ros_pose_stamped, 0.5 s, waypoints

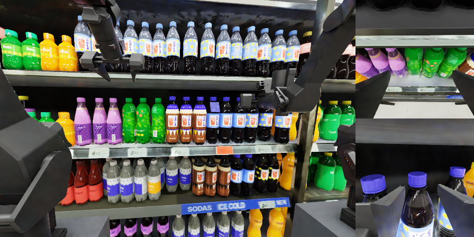R 424 -345 216, 97 -24 6, -24 -97 1, 45. L 352 250 287, 77 1 -64, 1 -100 0, 86. Camera -134 77 194, 99 -8 -11, -8 -100 1
right_pose: {position: {x: 0.4238, y: -0.3451, z: 0.2160}, orientation: {x: 0.681, y: -0.082, z: 0.722, w: 0.091}}
right_gripper: {position: 0.0453}
left_pose: {position: {x: 0.3516, y: 0.2504, z: 0.2869}, orientation: {x: -0.905, y: -0.003, z: -0.426, w: 0.004}}
left_gripper: {position: 0.0860}

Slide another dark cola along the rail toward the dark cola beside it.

right_pose: {position: {x: 0.4232, y: -0.4150, z: 0.2161}, orientation: {x: 0.685, y: -0.030, z: 0.727, w: 0.039}}
right_gripper: {position: 0.0461}
left_pose: {position: {x: 0.3516, y: 0.2504, z: 0.2871}, orientation: {x: -0.904, y: -0.003, z: -0.427, w: 0.004}}
